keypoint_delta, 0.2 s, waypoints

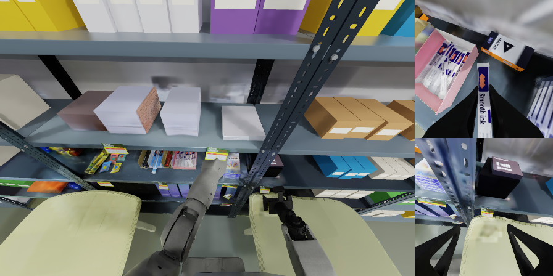R 355 727 257, 7 61 79, 99 -16 3, 89. L 4 755 573, -36 75 56, 89 10 44, 21. Base. Camera 842, 1 73 69, 100 -1 0

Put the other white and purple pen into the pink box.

R500500500501500500501500499 L500494502495499498505501502
